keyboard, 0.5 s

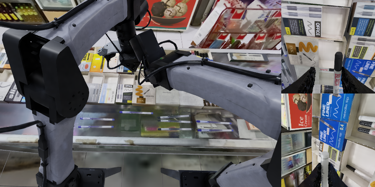R 53 433 347, 8 71 70, 4 70 -72, 11. L -26 426 336, 10 99 -4, -2 4 100, 39. Camera 558, 0 89 45, 100 0 0

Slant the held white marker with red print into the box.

R> d9 w5 k2 q8 l7 x11 L> a52 f14 s27 q1
